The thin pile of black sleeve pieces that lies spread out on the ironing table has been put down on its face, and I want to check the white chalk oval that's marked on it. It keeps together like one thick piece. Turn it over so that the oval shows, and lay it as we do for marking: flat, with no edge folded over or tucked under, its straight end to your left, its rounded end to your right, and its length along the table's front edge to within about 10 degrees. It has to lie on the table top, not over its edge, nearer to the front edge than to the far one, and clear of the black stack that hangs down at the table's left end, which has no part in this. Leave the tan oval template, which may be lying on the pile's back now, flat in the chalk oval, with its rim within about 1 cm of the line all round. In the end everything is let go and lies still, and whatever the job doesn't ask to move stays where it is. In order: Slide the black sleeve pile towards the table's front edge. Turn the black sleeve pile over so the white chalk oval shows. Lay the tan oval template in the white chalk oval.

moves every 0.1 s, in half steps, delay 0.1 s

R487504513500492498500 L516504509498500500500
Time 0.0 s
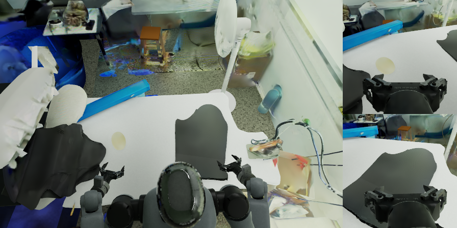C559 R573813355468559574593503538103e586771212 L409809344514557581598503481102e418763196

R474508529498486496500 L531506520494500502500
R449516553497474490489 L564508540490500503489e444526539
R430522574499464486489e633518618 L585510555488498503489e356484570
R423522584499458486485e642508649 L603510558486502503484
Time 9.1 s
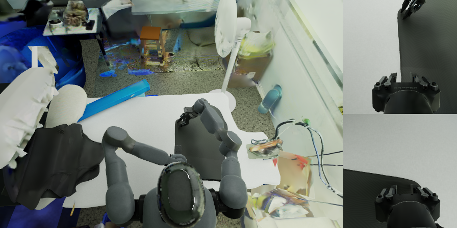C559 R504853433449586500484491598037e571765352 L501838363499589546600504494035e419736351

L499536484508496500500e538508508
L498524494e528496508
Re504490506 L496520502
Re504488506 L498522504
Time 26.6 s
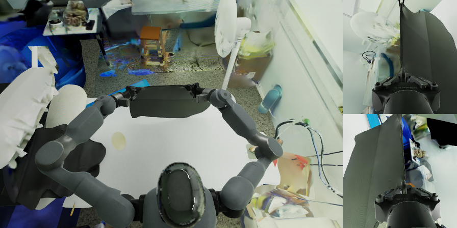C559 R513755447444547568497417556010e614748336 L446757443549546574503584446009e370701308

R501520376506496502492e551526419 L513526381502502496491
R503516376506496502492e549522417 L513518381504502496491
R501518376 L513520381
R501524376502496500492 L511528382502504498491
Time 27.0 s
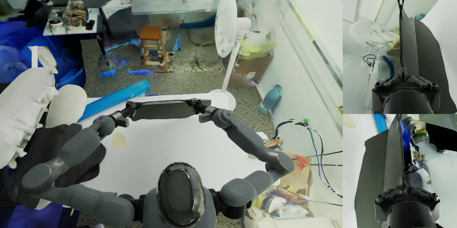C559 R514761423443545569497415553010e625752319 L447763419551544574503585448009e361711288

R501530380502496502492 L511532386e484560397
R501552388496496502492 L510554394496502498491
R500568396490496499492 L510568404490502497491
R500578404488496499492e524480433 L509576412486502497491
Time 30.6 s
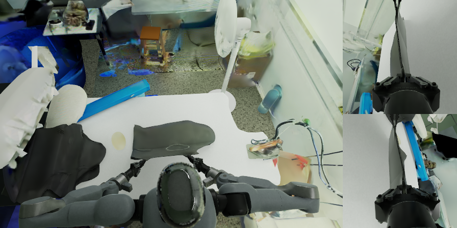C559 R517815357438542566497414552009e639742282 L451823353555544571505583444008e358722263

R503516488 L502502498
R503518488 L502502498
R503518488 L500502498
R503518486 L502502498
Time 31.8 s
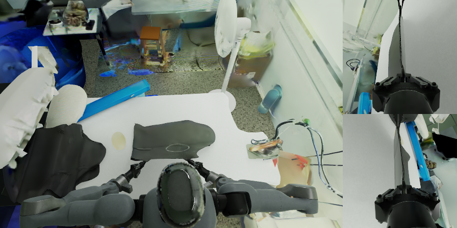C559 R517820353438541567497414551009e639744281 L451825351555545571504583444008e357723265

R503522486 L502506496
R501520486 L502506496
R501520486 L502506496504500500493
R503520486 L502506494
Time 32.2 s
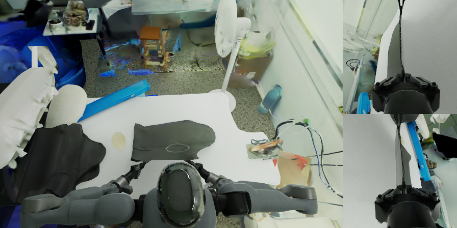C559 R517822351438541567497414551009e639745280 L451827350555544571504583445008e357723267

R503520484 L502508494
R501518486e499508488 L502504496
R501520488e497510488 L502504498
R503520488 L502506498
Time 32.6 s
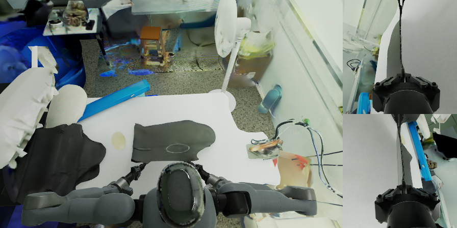C559 R517824350438541567497414551009e638746279 L451828349555544571504584445008e357724270

R501520488 L502506496
R501518488 L502506496
R501520486 L502508496
R501520486 L502508496
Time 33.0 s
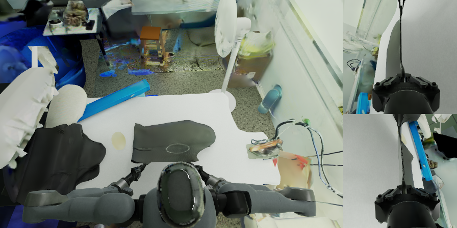C559 R517826349438541567497414551009e638748278 L451830348555544571504584446008e357724272

R501520486 L502508494
R501516488 L500506496
R501518488 L500506496502502500493
R501518488 L502508496
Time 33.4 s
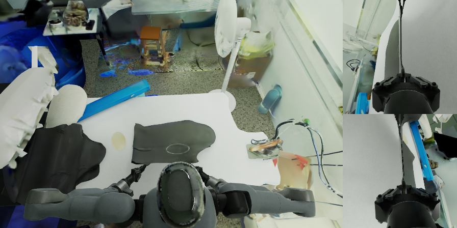C559 R517828348438542567497414551009e638749278 L451832347555544571504584446008e358725275

R501520486 L502510496
R503520488 L502510496
R501520488 L502508496
R501518488 L500508496
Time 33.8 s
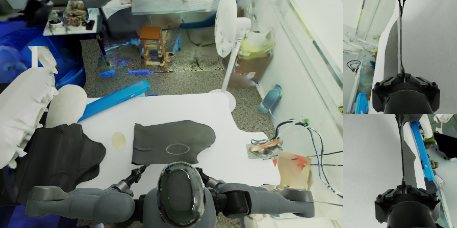C559 R517831347438542566497414551009e637750278 L451834346555543571503584446008e358726278

R501518488 L500510496
R501516488 L500508496
R501518488500500500492e497510488 L502508496
R501518490e497510486 L500510496502500500493
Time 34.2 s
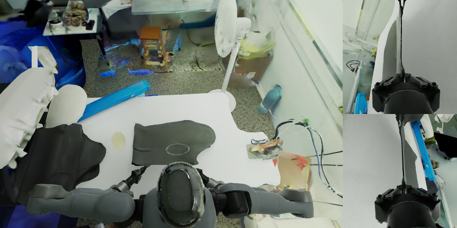C559 R517833346438542567497414551009e637751277 L451836345555543571503584446008e358728280

R503520490 L500510496
R502518492 L502510496
R500518492 L502510496
R501518490 L500510496
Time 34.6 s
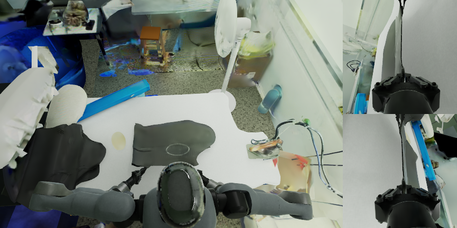C559 R517835345438541567498414551009e636753275 L451838345555543572503585447008e359729283

R501518488 L500510496
R501516490 L500508498
R500516492 L502508498
R500516492 L500510498
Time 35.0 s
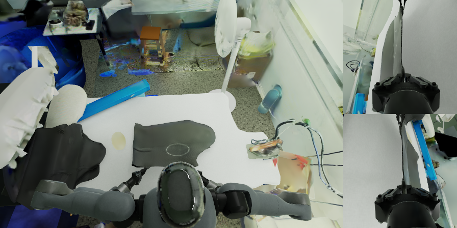C559 R517837344438541567498414551009e636755275 L451840344555543571503585447008e359731285

R501518490 L500512498502500500493e502514502
R501518490 L500512498e502514502
R501518490 L500510498
R500516492 L500510498
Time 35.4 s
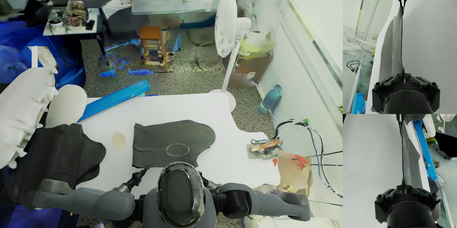C559 R517840344438541567498414551009e635756274 L451842343555542572503585448008e360733286

R500516492 L500510498
R500514492 L500510498
R500516492 L500510498
R500516492 L500510498
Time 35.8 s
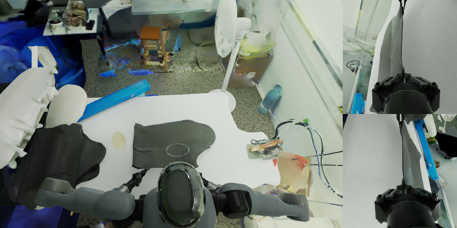C559 R517842343438541567498414551009e634757274 L451844343555542572503585448008e360734288

R500518492 L500512498502500500493
R500518492 L500512498
R500518492 L500512498
R500516492 L500512498
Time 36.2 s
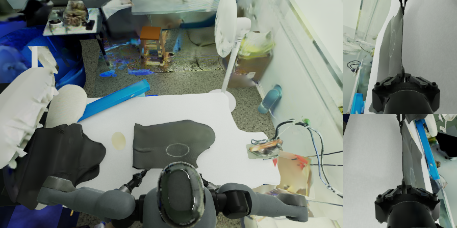C559 R518844343438541567498414551009e634759274 L451846343555541572503586448008e361736290

R500516492 L500512498
R500514494 L500510498
R500510494 L500506500
R500506494
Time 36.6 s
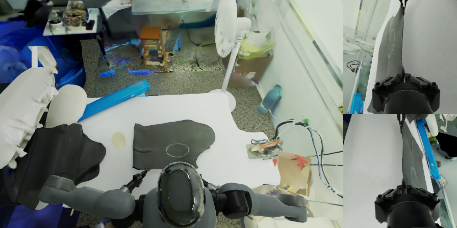C559 R518846343438541567498414551009e633760273 L451848342555541572503586449008e362738291

R500504496
R500504496
R500504494
R500504496
R500502496
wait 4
R500500500500500500532 L500500500502500500533
R500500500502500500532 L500500500502500500533
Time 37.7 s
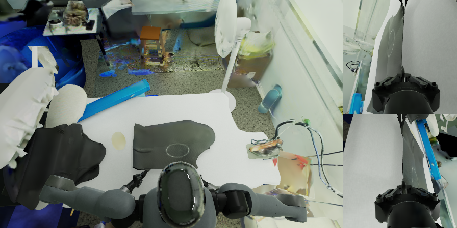C559 R517847342438542566497414551012e633760273 L452848342556541572503586449010e362738291

R500502500500500500525 L498500500500500502526
R502504500500500500508 L496500500500500502508
R502502502
R502502502
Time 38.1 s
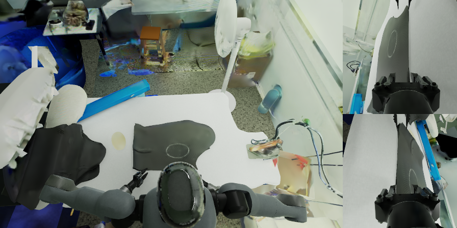C559 R517846342437541566498414551039e633760273 L452848342555541572503586449039e362738291

hold
hold
R506496496496500500500 L494496494496500500500
R513492489492500500500 L489492485490500499500
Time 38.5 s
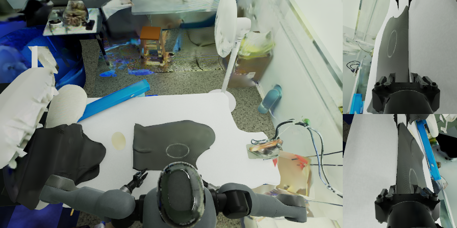C559 R517847342438541566498414551039e634759273 L451848342555542572503586448039e361737290

R523484475484500499505 L475484475482500499505
R530480468478500499505 L470478468476500499505
R541470480486498499500 L458472494485480485508
R550462495494498500500 L453466521494460472505
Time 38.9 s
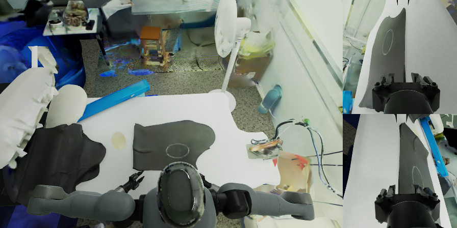C559 R523844337438549561497421561043e637749275 L445845337555549568506578438044e358728278

R560464506 L448476525494454470507
R562462510 L444476529496454470505
R563464512 L448476533498454468507
R561464512 L450478535496454468505
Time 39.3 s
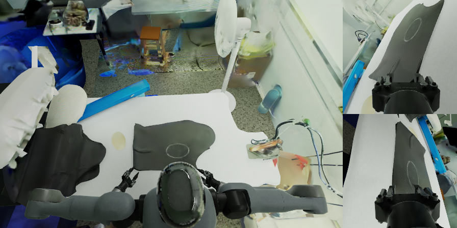C559 R535837338438550560497422562044e641732280 L434839343539541582544570444052e358728275

R559466512 L456484539496456468506e502512502
R559466512 L455486543496456468500
R548474509 L457492548496456468511
R534482506 L461494552498454468510
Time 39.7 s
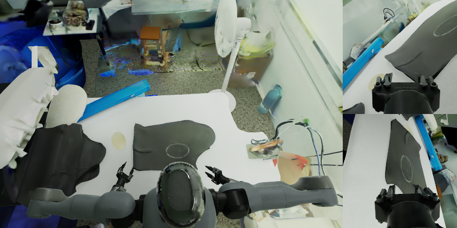C559 R547830341438550560497422562044e641716284 L422836352518537591576554463059e358730277

R516492503 L465500554498454470515
R506498500 L465506558496456468510
L464508562498456468514
L462508568498456470510
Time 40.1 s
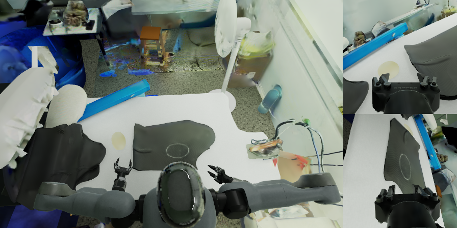C559 R550828341438550560497422562044e641712286 L413837363494539592594533492076e360735284

L464510568498456468515e511528523
L464508570500454468511e511530519
L468514560498454468515
L473514556498456470510
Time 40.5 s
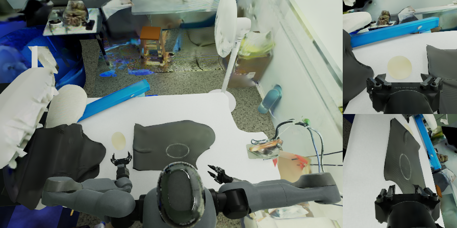C559 R550828341438551560497422562044e641712286 L404840375472546584596510526093e362741290

L470528560499476484506
L470538568502494496500e513534511
L467540548e510534501
L478534529
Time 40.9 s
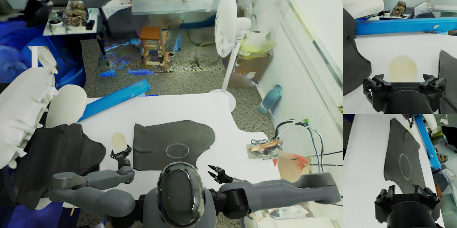C559 R550828341438551560497422562044e641712286 L399846387465550580592500540101e365746295

L493518516
L498506506
hold
hold
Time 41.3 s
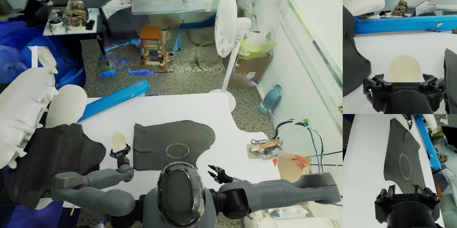C559 R550828341438551560497422562044e641712286 L397849390465550579591501540101e366748295

hold
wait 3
Le499518476
Le497534452
L494500498e500540440
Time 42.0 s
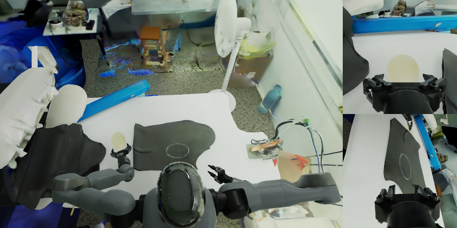C559 R550828341438551560497422562044e641712286 L398850390465550579592500540101e366751293

L494498500e502542436
L494502496e506544432
L494506492e510548428
L493508488e515552423
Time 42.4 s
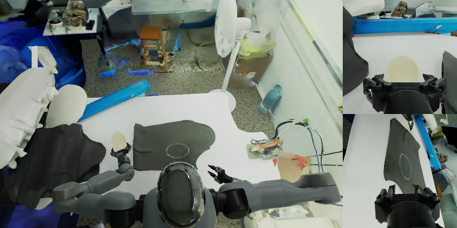C559 R550828341438551560497422562044e641712286 L398849391465549580591499541101e366758283

L487506489e521558413
L486504491e530566404
L484502493e538574396
L477502489e545576390
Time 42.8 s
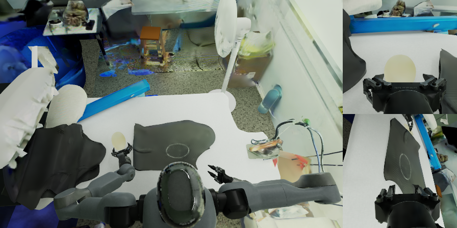C559 R550828341438551560497422562044e641712286 L401849391467549580592499539101e368764276

L469504486498496504500e553580383
L461504482498494506500e559580379
L453506477498494506500e567580376
L445508475496492506500e576578374
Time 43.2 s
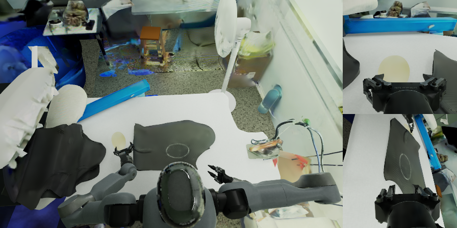C559 R550828341438551560497422562044e641712286 L405849393469549582593497537101e373771269

L436510470496492508500
L430512466494490508500
L438508470493492510500e543538420
L447504475496494508500e545540422
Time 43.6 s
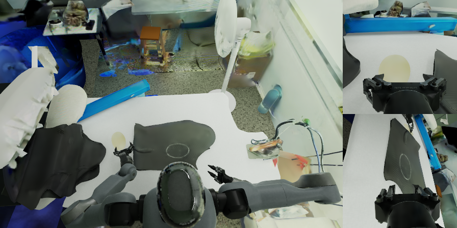C559 R550828341438551560497422562044e641712286 L404849393469549582593497537101e377776263

L444510469496492506500
L436512466494492508500
L436510468493492510500
L438510468493492510500
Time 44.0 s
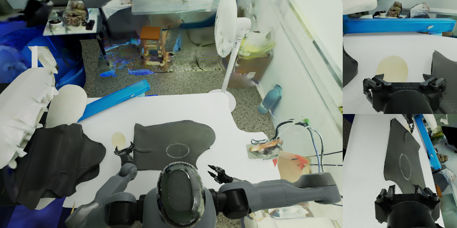C559 R550828341438551560497422562044e641712286 L405849394469549582593496537101e381781258

L438510468494492508500
L438510468494492508500
L447506475496492506500
L459500486498494504500
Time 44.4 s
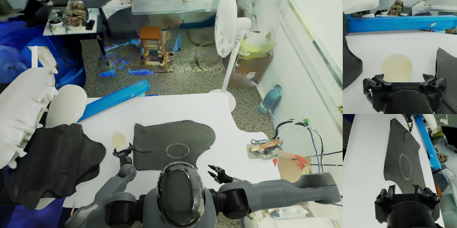C559 R550828341438551560497422562044e641712286 L402850391467550580592499538101e381781256

L472498492
L482498495
L490498497
L494498498
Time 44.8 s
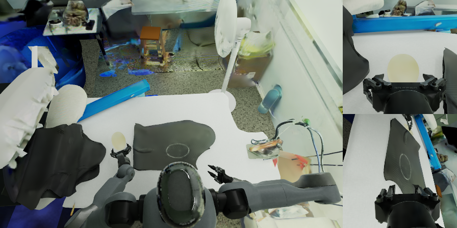C559 R550828341438551560497422562044e641712286 L398850390465550579592500540101e382781254

hold
hold
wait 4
L498506508
L497512516502502500500
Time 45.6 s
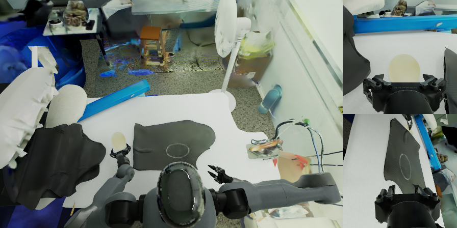C559 R550828341438551560497422562044e641712286 L397850390465550579592500540101e382781254

L495518516
L495520510
L495516510
L497514512
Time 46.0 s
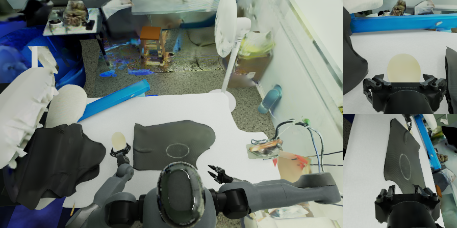C559 R550828341438551560497422562044e641712286 L397853393466549580592500539101e382782256

L497516512500502502500
L498514508
L496512504
L500510504
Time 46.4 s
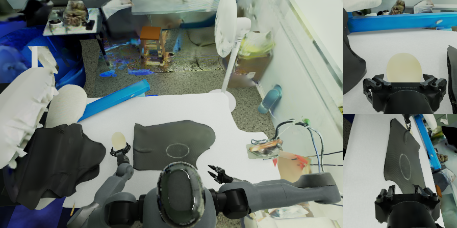C559 R550828341438551560497422562044e641712286 L396855394466549580592501538101e383783257

L502510502
L502512502
L502512500
L500514496
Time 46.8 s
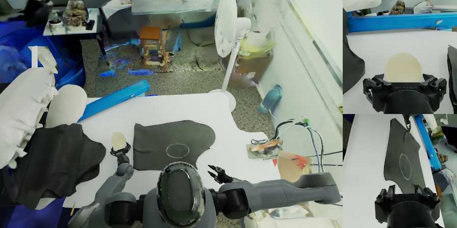C559 R550828341438551560497422562044e641712286 L396856396466548581592501538101e384784258

L500512496
L500512496
L502512494
L502512494
L502512494
L502512494
L500500500500500500500
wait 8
L500504500
L500506500500500498460
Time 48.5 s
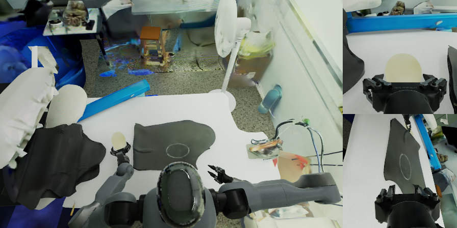C559 R550828341438551560497422562044e641712286 L396856396466548581592500538101e384784258

L500506500500500498460
L498510498500500500466
L498510496498500500466
L500510496498500500466
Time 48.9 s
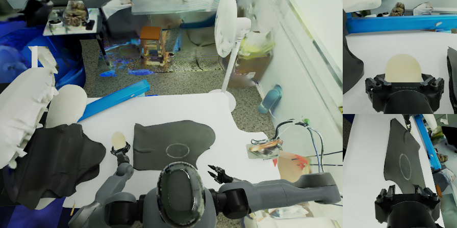C559 R550828341438551560497422562044e641712286 L396855397466547582592500538095e384784258

L500510496
L500510496
L500512496
L500512494
L500512494
L500500500500500500490
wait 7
L500488500
L500474500
L504446500
L508420504
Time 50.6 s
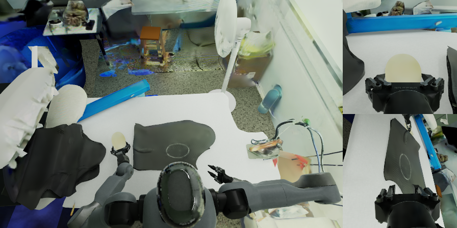C559 R550828341438551560497422562044e641712286 L396853396466548581592501538095e383782257

L544430503504522500490
L576452498504542500490
L595480488500550500490
L609486488500556500490
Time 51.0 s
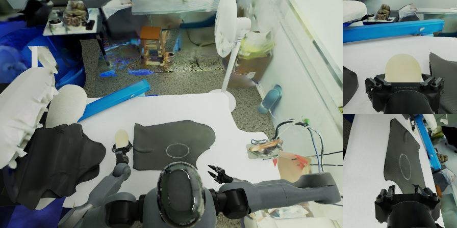C559 R550828341438551560497422562044e641712286 L406844395483548586598500519095e376774256

L611492487500556500490
L607492486502556500490
L609492488502556500490
L601494490502554502490
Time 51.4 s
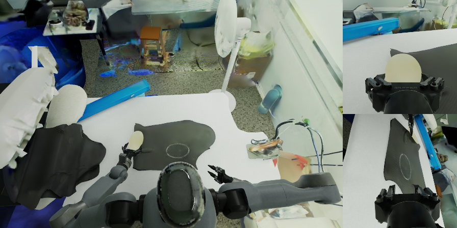C559 R550828341438551560497422562044e641712286 L431843391521548585597499477095e370765258

L603494488502554502490
L601494488502554502490
L601494490500556500490
L603494492500556500490
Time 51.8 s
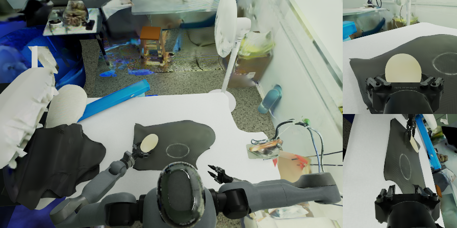C559 R550828341438551560497422562044e641712286 L453843386553549569579500439095e369766266

L601494494502554500490
L603496492502554500490
L601498492502554502490
L601496494502554500490
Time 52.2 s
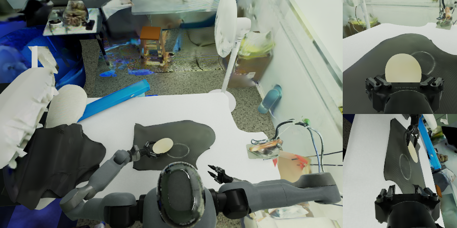C559 R550828341438551560497422562044e641712286 L476843382577549541547500412095e375773280

L588500495500554500490
L576506496500554500490
L554524505502530502490
L538542508502508502490
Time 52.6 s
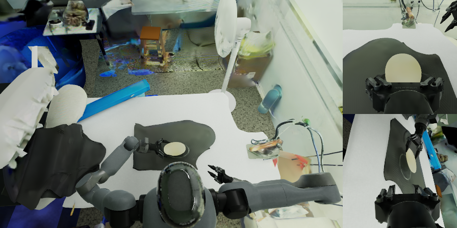C559 R550828341438551560497422562044e641712286 L495844379587549509510499401094e385779298

L518544497
L506532502
L498516506
L500504504
